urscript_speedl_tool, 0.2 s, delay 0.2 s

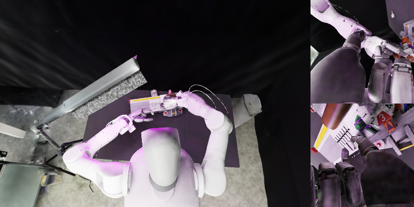R 61 1199 530, -34 79 52, 94 25 24, 17, tips -42 -83 196, -42 -109 197, -26 -79 97, -5 -80 91, 14 -85 82. L -29 1101 385, 96 20 -21, 12 41 91, 37, tips -45 79 194, -44 126 194, -22 83 95, -3 85 90, 15 90 78. Camera 1301, -1 91 40, 100 1 0

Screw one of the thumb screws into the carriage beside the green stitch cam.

speedl(in_tool([-0.002, 0.006, 0.009, 0.00, 0.00, 0.00]), a=5) # right
rq_move(255) # right
set_thumb([0.000, 0.000, 0.000]) # right
set_index([0.000, 0.000, 0.000]) # right
set_middle([0.000, 0.000, 0.000]) # right
set_ring([0.000, 0.000, 0.000]) # right
set_little([0.000, 0.000, 0.000]) # right
speedl(in_tool([0.000, 0.000, 0.000, 0.00, 0.00, 0.00]), a=5) # left
rq_move(154) # left
set_thumb([0.000, 0.000, 0.000]) # left
set_index([0.000, 0.000, 0.000]) # left
set_middle([0.000, 0.000, 0.000]) # left
set_ring([0.000, 0.000, 0.000]) # left
set_little([0.000, 0.000, 0.000]) # left
